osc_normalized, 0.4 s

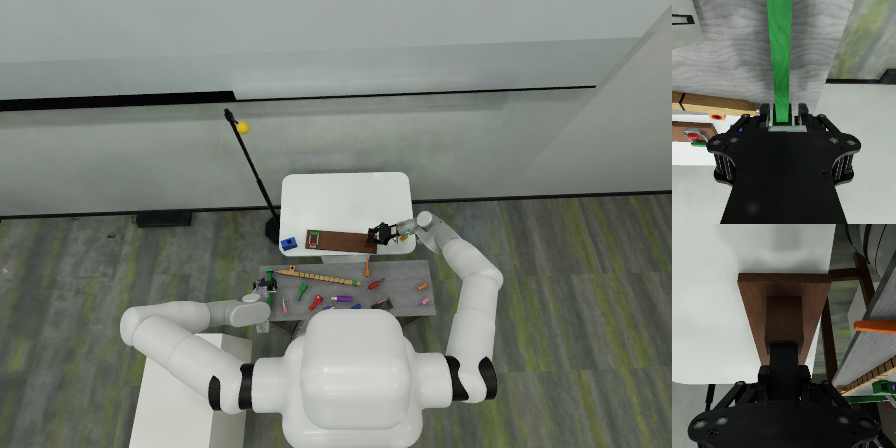R 496 -130 98, 8 70 -71, -99 11 0, 24. L 340 292 74, 54 1 -84, -2 100 0, 29. Camera 37 14 1368, 38 0 -93, -4 -100 -2

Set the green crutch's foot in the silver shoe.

[0.000, 0.000, 0.000, 0.000, 0.000, 0.000, 1.00, 0.036, 0.001, -0.058, 0.000, 0.000, 0.000, 0.17]
